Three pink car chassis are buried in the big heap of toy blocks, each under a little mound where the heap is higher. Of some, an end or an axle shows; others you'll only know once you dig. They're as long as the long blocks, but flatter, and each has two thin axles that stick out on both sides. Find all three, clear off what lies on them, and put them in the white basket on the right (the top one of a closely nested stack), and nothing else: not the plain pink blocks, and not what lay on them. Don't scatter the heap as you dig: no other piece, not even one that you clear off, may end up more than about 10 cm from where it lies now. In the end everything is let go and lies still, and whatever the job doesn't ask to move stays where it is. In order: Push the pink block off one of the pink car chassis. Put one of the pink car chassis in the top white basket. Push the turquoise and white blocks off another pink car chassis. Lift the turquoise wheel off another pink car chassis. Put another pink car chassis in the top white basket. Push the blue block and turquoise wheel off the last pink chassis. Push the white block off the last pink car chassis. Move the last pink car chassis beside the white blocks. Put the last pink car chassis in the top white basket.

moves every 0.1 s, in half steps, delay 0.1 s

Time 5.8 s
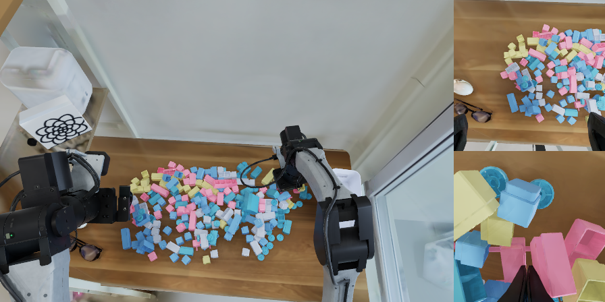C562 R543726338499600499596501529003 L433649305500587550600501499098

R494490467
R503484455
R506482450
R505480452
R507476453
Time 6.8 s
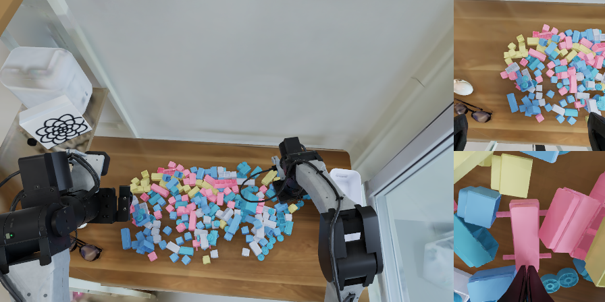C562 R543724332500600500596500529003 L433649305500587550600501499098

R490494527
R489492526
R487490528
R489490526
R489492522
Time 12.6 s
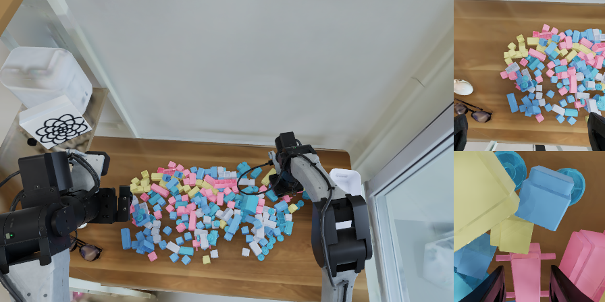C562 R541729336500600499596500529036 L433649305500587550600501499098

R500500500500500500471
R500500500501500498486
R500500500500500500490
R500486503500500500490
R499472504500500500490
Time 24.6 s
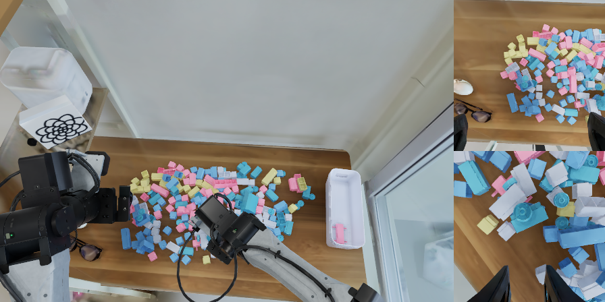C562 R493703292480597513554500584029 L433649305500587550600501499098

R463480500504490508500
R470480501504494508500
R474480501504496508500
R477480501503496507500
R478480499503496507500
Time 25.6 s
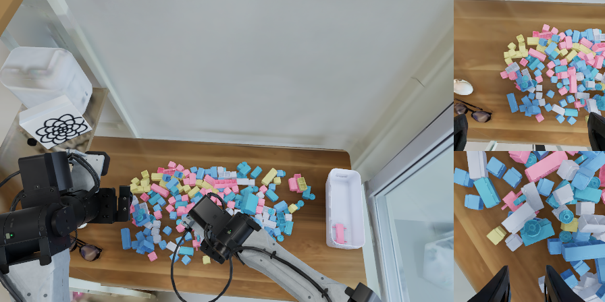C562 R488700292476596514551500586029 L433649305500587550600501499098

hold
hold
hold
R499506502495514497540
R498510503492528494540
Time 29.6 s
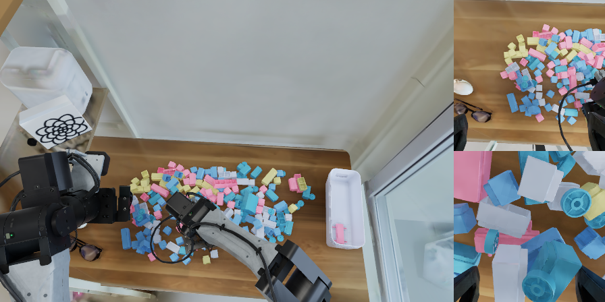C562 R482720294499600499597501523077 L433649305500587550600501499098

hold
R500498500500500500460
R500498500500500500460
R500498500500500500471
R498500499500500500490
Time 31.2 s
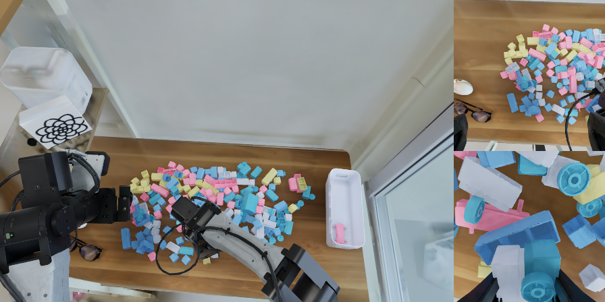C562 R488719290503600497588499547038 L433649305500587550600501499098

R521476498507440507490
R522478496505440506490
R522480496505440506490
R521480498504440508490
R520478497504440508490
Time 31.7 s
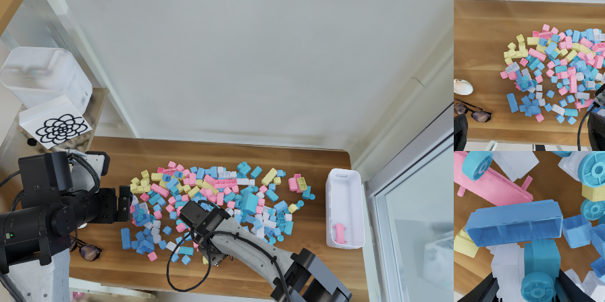C562 R494720288503600497568500574038 L433649305500587550600501499098

R520482497506442509490
R518486496506444509490
R515498496504460508490
R508504499505474506490
R504508501505486506490
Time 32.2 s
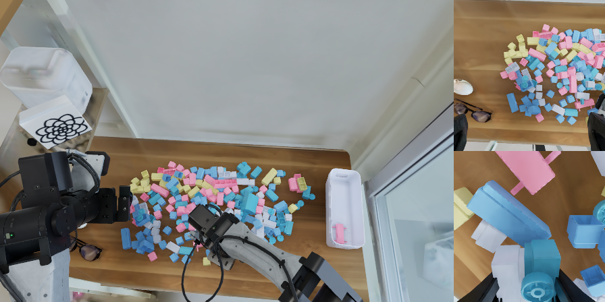C562 R497723286502600498545501589038 L433649305500587550600501499098

R504500501504492505490
R503506500502494504490
R503512500
R503518500
R504524498
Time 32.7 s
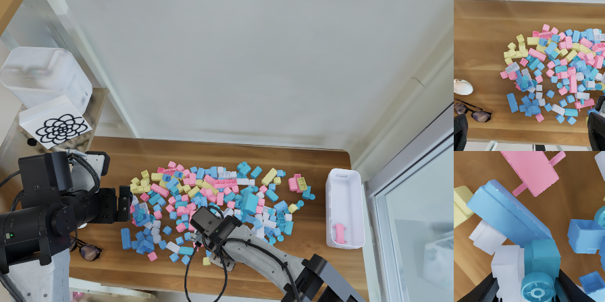C562 R497723287499600501543499590038 L433649305500587550600501499098

R507528497
R508534496
R509534494495498497490
R512534494493498495490
R513534492493498495490
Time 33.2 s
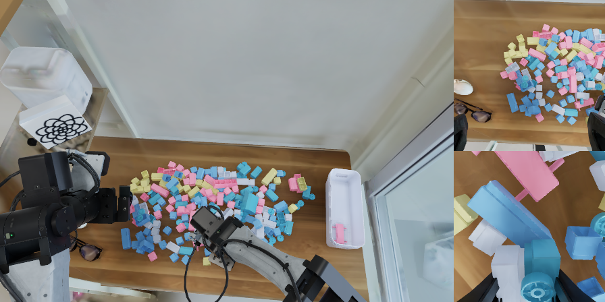C562 R496723288497600503543499590038 L433649305500587550600501499098

R513534492493498495490
R513534492493498495490
R514534490493498495490
R514534490493498495490
R514532490492498494490
R514532490492498494490
R513532492492498494490
R514514490492498494490
R514494490492498494490
R515492486493512495490
R512490484495524497490
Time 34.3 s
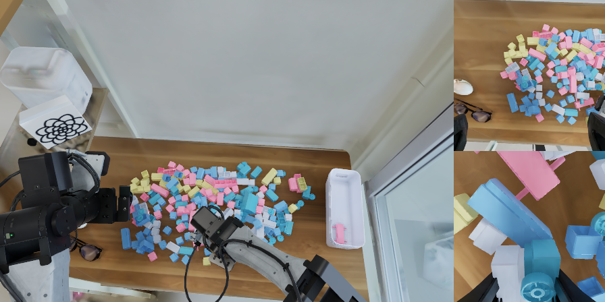C562 R497723287498600501543499590038 L433649305500587550600501499098

R508492481497538500490
R512494477497548500490
R515498476497548500490
R510500475497546500490
R507508480497530500490
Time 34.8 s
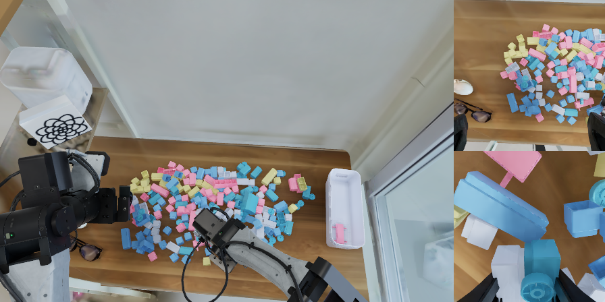C562 R499723285499600501565500576038 L433649305500587550600501499098

R506514485497518500490
R508518486497508498490
R508524486497504498490
R508528486
R509534487495502497490
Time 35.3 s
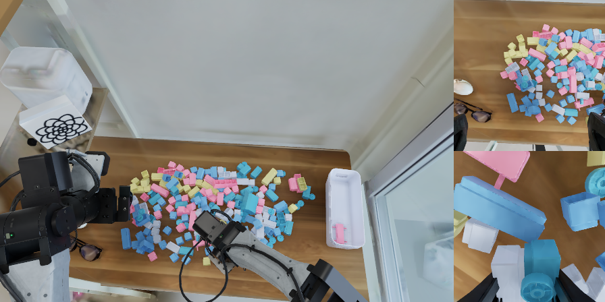C562 R498724285497600502571500571038 L433649305500587550600501499098

R509534487493500495490
R509534487493500495490
R510534485492500494490
R510534485492500494490
R510534485492500494490
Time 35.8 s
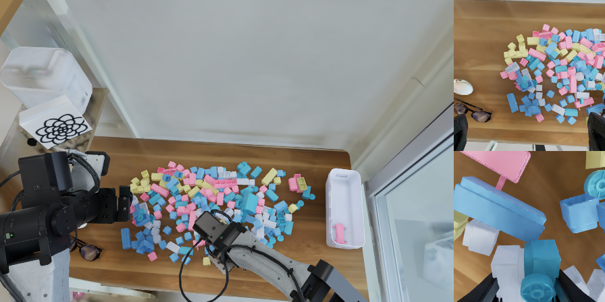C562 R498724285497600503571500570038 L433649305500587550600501499098

R510534485492500494490
R510534485492500494490
R512534484492500494490
R512534484492500494490
R517512483492500494490
R523490482492500494490
R522492484492498494490
R516492484493498495490
R506494492
R503496495
R501502496
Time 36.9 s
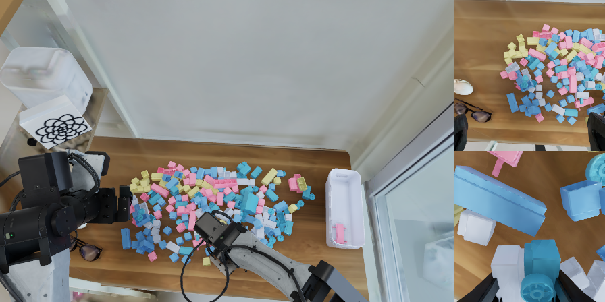C562 R499724284499600501571500570038 L433649305500587550600501499098

R501508496
R500514497
R500518497
R497516500
R497516500
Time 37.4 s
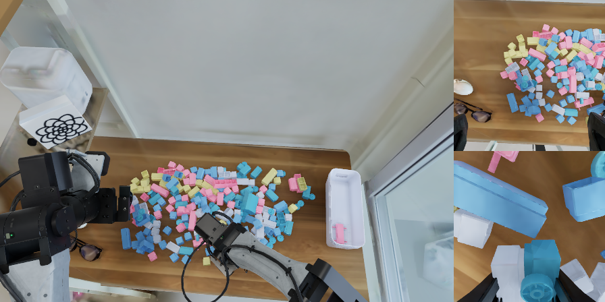C562 R500726283500600500571500570038 L433649305500587550600501499098

R496516502
R497514500
R498510499
R498504499
hold
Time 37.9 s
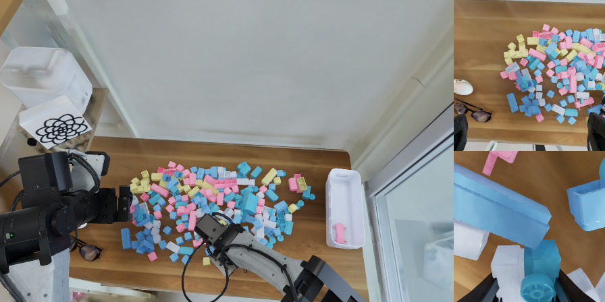C562 R500728283500600500571500570038 L433649305500587550600501499098

hold
hold
R497502500499498502514
R498502499499498502511
R496474502499500502507
R494448505
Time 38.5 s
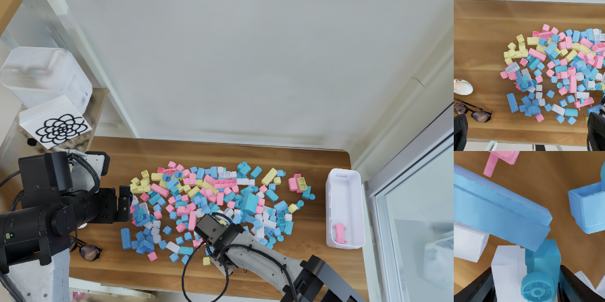C562 R500728283500600500570500571049 L433649305500587550600501499098

R482424512
R464406526506500509500
R451420531507486510500
R445442532507472510500
R443462528505458506500
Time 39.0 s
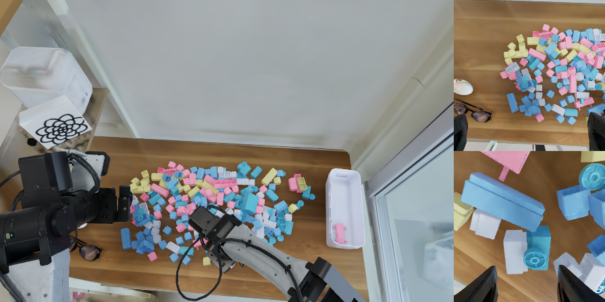C562 R496717287501600499568500574049 L433649305500587550600501499098

R449482523501450498500
R450490518500444497500
R447488519500442497500
R448486522501442498500
R448486522501442498500
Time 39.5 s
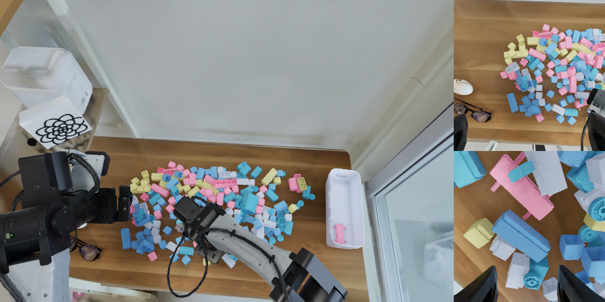C562 R487716291503600498542501591049 L433649305500587550600501499098

R449486520502440497500
R450486521502440497500
R449490523504442498500
R451492524504446498500
R460506518504462498500
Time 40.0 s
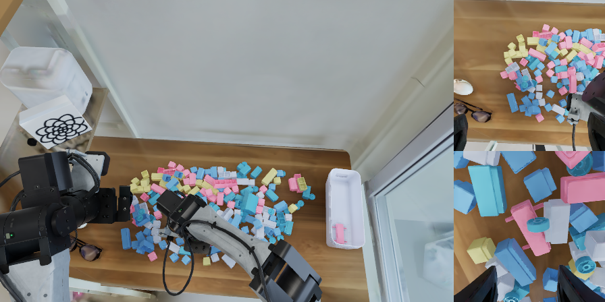C562 R478716295505600498509501600049 L433649305500587550600501499098

R469516512504476498500
R475520507504488498500
R481508506503492500500
R481504506505496503500
R481502506505496503500
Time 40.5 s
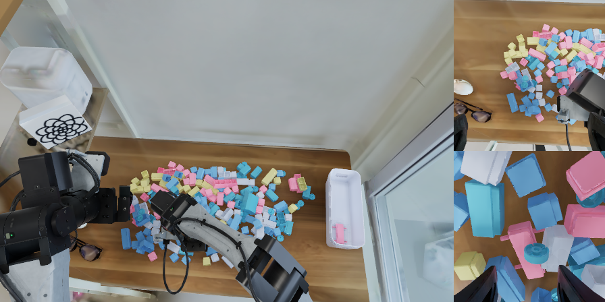C562 R476721296508600497500503600049 L433649305500587550600501499098

R485506504505498503500
R489512502
R493516500
R499520494
R500518493
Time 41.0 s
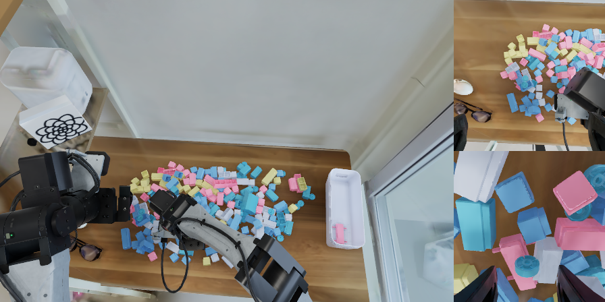C562 R474723298505600500500500600049 L433649305500587550600501499098

R499512494
R499506494
R499504494
R499504494
R496504495
R498504496
R498502496
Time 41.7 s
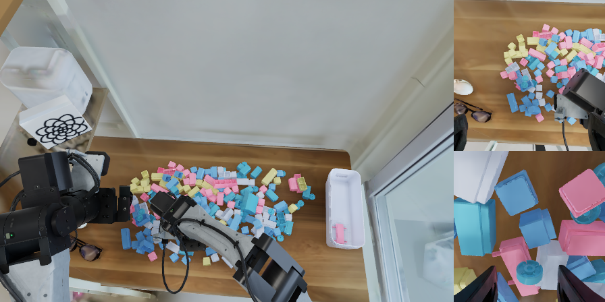C562 R474724297506600499499501600049 L433649305500587550600501499098

hold
hold
hold
hold
R500500500500500500461
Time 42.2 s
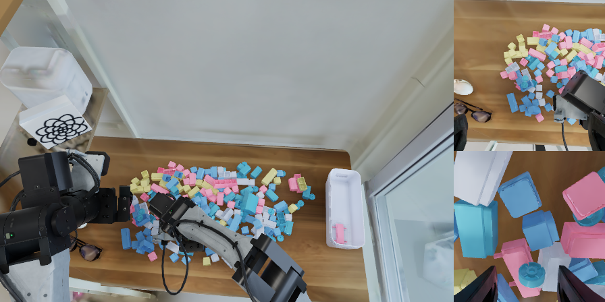C562 R474724297506600500499500600049 L433649305500587550600501499098

R500500500500500500461
R500500500500500500481
R500500500500500500493
R500500500500500500493
R500500500500500500493
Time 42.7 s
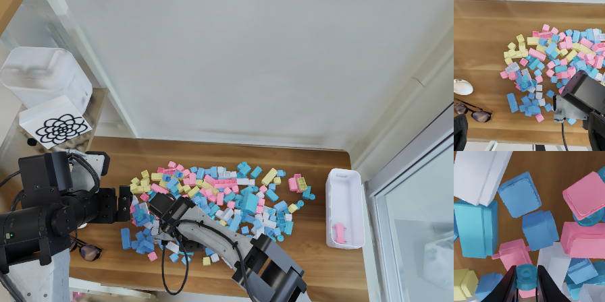C562 R474724297506600500499500600017 L433649305500587550600501499098

R497484508
R494468515
R487468525502500518490
R481472533503500537490
R485474528501500547490
R494466525499500553490
R493466520496498556490
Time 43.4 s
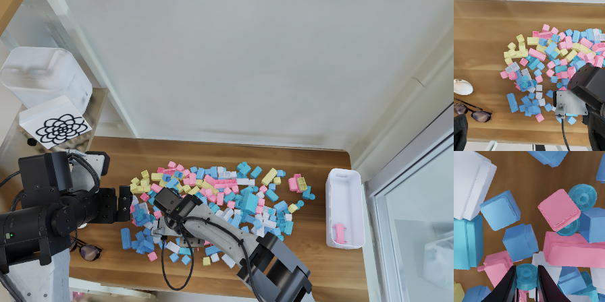C562 R471724302488599502500498600017 L433649305500587550600501499098

R492466514495498555490
R491466513494496557490
R488466513494496557490
R490468510494496550490
R491470509495496541490
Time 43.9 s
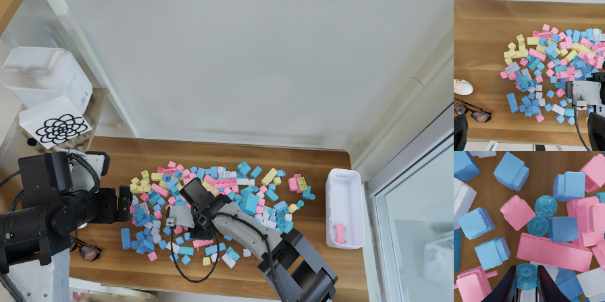C562 R469724307455589502501498600017 L433649305500587550600501499098

R493470503496496529490
R494476501496496519490
R496482499499498512490
R494488501499498509490
R496490502500498507490
